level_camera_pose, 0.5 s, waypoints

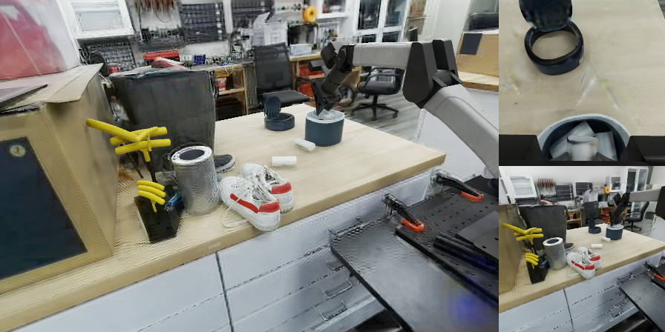R 255 292 915, -24 74 63, 93 0 36, 26. Camera 404, -4 48 87, 100 8 0
R564573479476574563593500536026

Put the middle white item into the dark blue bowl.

R565584479477578558593500536000
